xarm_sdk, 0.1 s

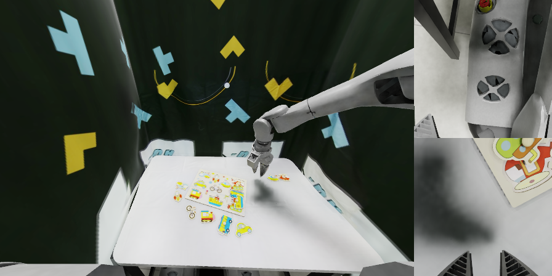R 400 -274 69, 16 -18 -97, 74 67 0, 30. L -117 216 -151, 24 -1 -97, 12 -99 4, 119. Base. Camera -118 24 598, 86 -1 -51, 0 -100 1
right.set_servo_cartesian([400.5, -273.8, 69.0, -179.8, 14.1, 132.4])
right.set_gripper_position(210)
left.set_servo_cartesian([-116.8, 215.6, -151.2, 177.5, -13.7, 7.5])
left.set_gripper_position(841)
base.move(0.0, 0.0, 0.0)

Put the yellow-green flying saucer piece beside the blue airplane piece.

right.set_servo_cartesian([403.2, -304.3, 66.0, -179.5, 15.1, 131.7])
right.set_gripper_position(215)
left.set_servo_cartesian([-116.7, 215.5, -151.1, 177.4, -13.7, 7.5])
left.set_gripper_position(845)
base.move(-0.1, -0.1, 0.0)
